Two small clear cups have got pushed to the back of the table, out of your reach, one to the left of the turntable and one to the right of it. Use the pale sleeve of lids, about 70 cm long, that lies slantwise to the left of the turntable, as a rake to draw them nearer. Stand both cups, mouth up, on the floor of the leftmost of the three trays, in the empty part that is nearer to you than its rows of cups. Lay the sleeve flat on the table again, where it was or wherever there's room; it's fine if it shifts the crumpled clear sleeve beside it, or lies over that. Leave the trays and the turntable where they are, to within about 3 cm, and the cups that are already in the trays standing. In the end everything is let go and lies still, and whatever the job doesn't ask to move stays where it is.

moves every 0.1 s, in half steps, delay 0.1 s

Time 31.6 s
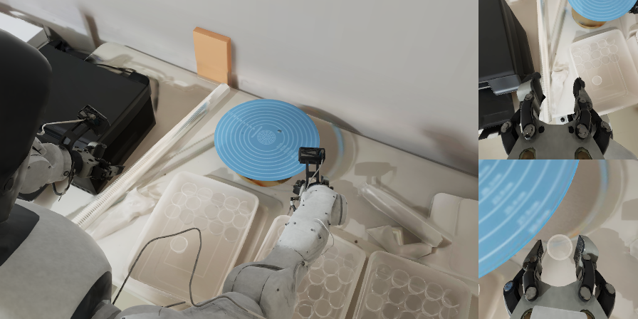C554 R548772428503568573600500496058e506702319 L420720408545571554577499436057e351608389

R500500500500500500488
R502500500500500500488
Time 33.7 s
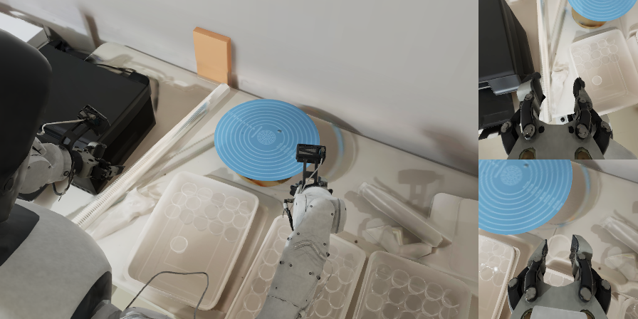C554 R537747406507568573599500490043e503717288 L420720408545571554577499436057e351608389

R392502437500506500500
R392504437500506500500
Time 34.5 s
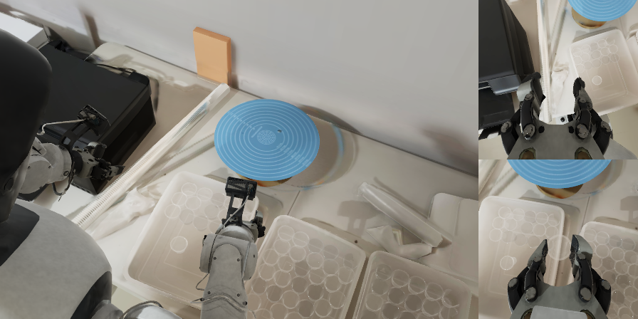C554 R496747382516568572598499479043e481723260 L420720408545571554577499436057e351608389

R390512439500506502500
R390522439500506504500
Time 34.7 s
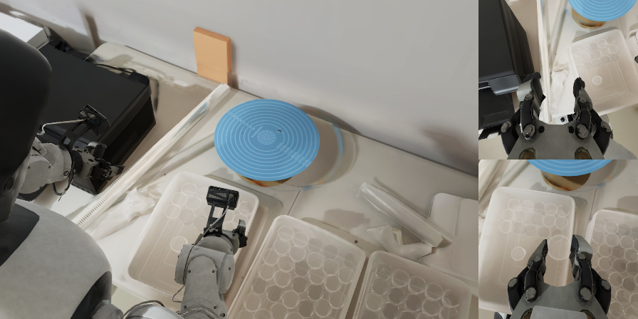C554 R487747376519567572597499476043e475722254 L420720408545571554577499436057e351608389

R413560451
R438592464
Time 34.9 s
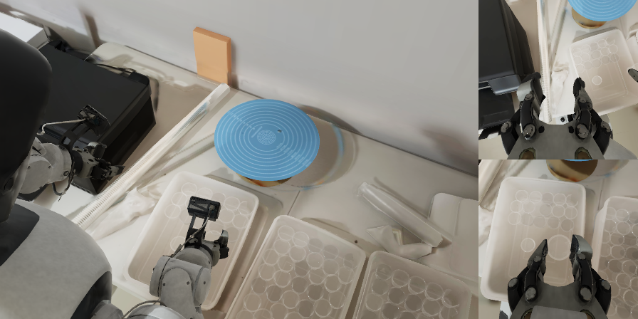C554 R477751372519566573597500475043e471720248 L420720408545571554577499436057e351608389

R468604472
R479592481
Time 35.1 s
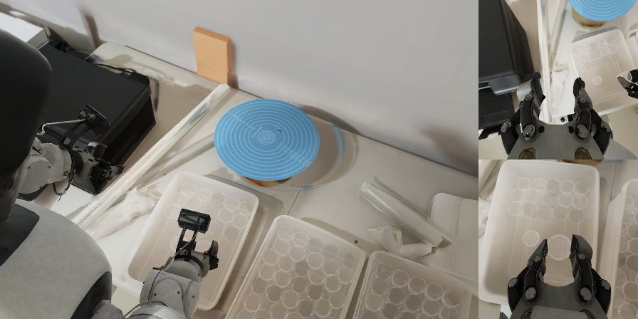C554 R474762369518567572597500475043e468718245 L420720408545571554577499436057e351608389

R491566489
R494546494
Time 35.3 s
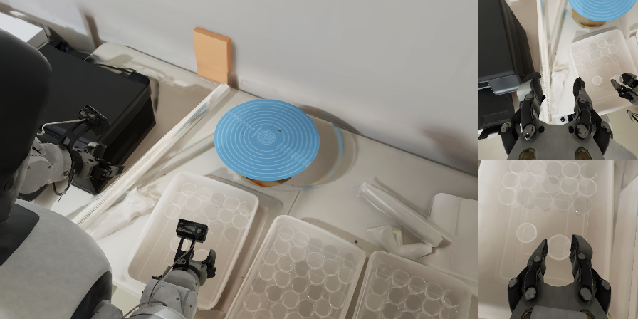C554 R473769368518567572597500475043e467718245 L420720408545571554577499436057e351608389

R498522498
R498508500
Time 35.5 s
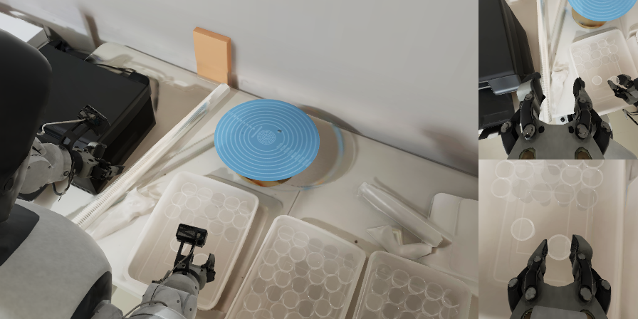C554 R473771368518568571597500475043e467718245 L420720408545571554577499436057e351608389

hold
hold
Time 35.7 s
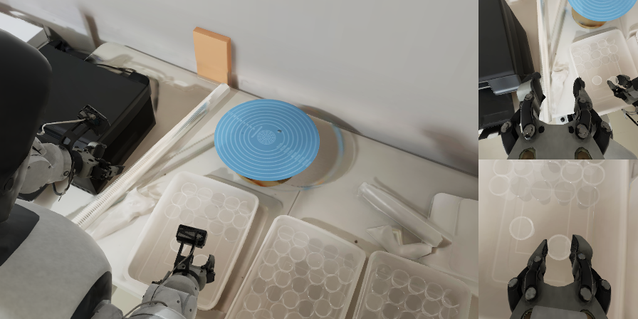C554 R473771368518568571597500475043e467718245 L420720408545571554577499436057e351608389

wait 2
R500500500500500500516
R500500500500500500516
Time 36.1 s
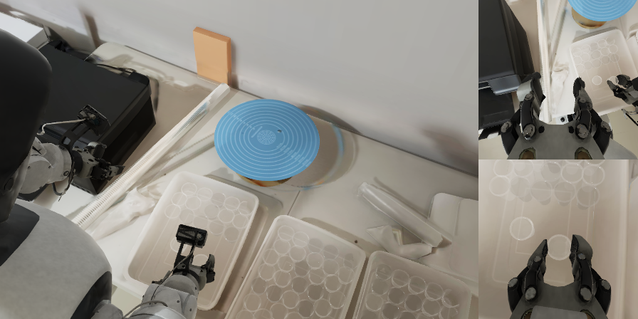C554 R473771368518568571597500475046e467718245 L420720408545571554577499436057e351608389

R500500500500500500512
R500498500
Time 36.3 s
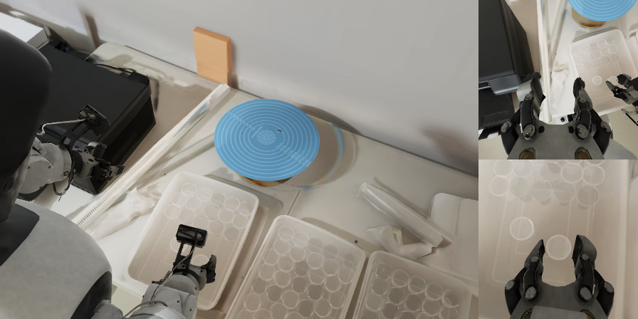C554 R473771368518568571597500475057e467718245 L420720408545571554577499436057e351608389

R500478500
R500456500
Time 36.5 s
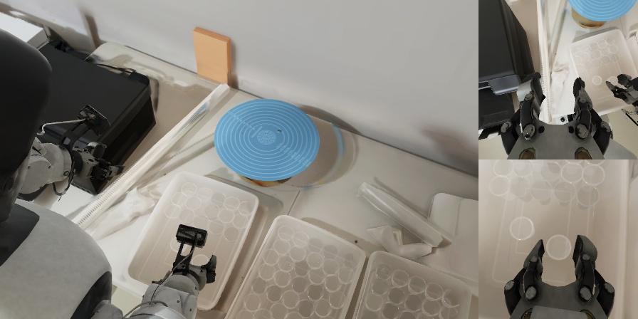C554 R473770368518568571597500475058e467718245 L420720408545571554577499436057e351608389

R500426502
R500410500
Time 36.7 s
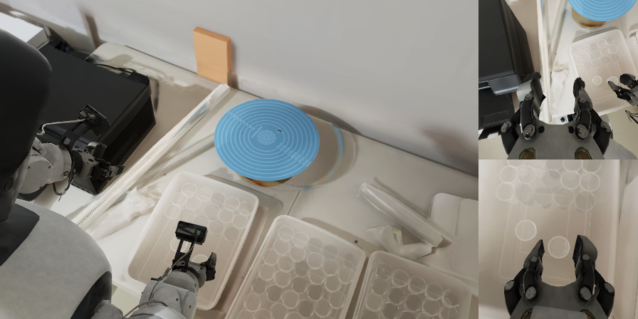C554 R473764368518568571597500475058e467718245 L420720408545571554577499436057e351608389

R506398504
R512398507
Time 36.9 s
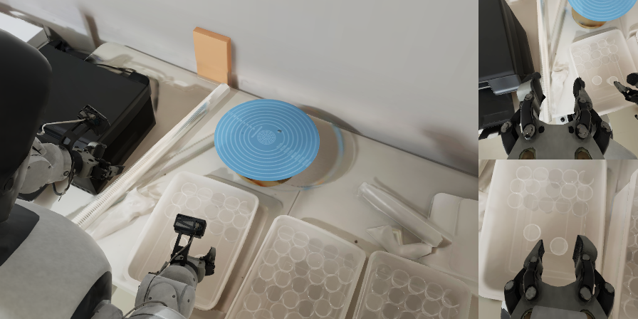C554 R473755368518569570597500475058e467718245 L420720408545571554577499436057e351608389

R531404518
R551414525
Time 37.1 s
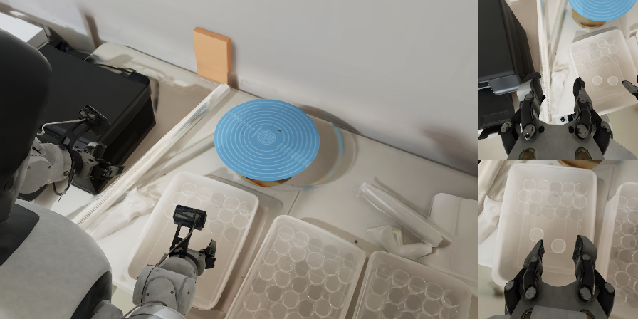C554 R475746369517569570597501475058e469720248 L420720408545571554577499436057e351608389

R552432527
R545448523
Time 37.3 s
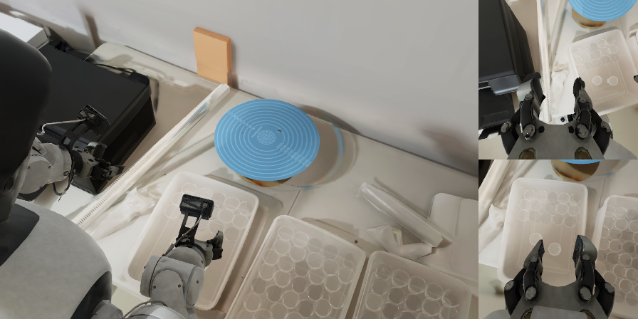C554 R480739371518569571597501475058e471721252 L420720408545571554577499436057e351608389

R525472514
R512488505
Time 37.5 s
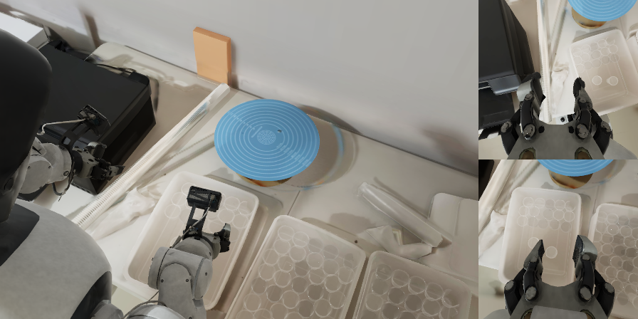C554 R483736373518568571597500475058e472722254 L420720408545571554577499436057e351608389

hold
hold
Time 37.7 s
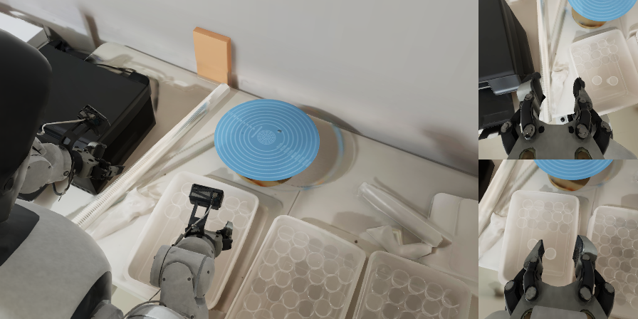C554 R483736373518568571597500475058e472723255 L420720408545571554577499436057e351608389

hold
hold
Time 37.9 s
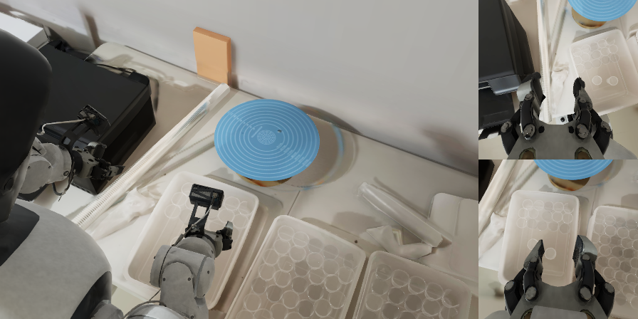C554 R483736373518568571597500475058e472723255 L420720408545571554577499436057e351608389

hold
hold
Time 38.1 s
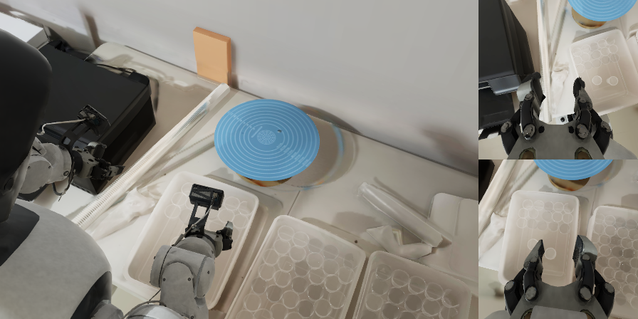C554 R483736373518568571597500475058e472723255 L420720408545571554577499436057e351608389

hold
hold
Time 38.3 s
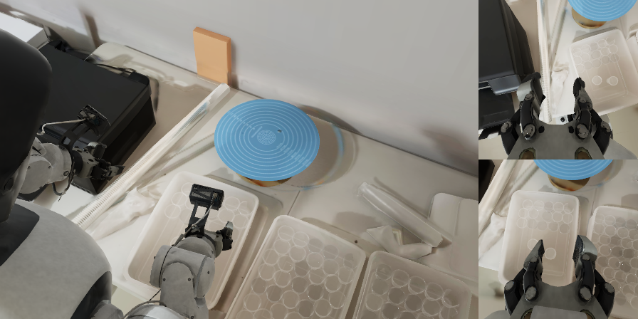C554 R483736373518568571597501475058e472723255 L420720408545571554577499436057e351608389

hold
hold
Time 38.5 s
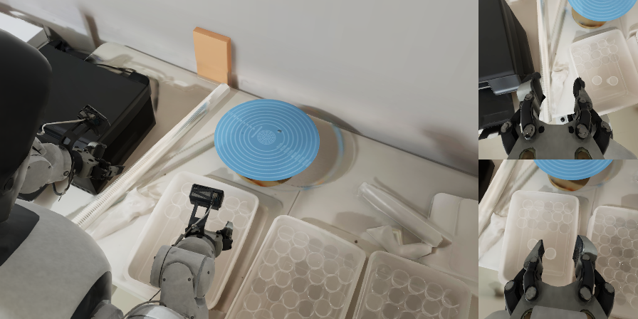C554 R483736373518568571597501475058e472723255 L420720408545571554577499436057e351608389

hold
hold
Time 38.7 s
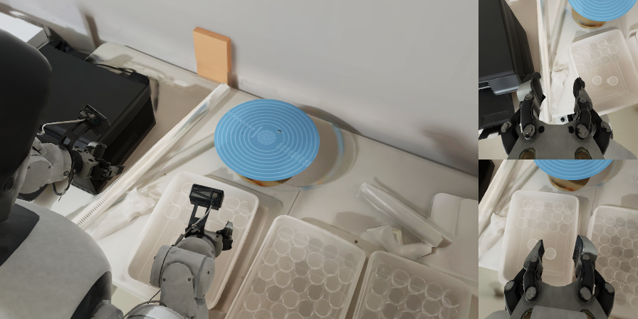C554 R483736373518568571597500475058e472723255 L420720408545571554577499436057e351608389

done
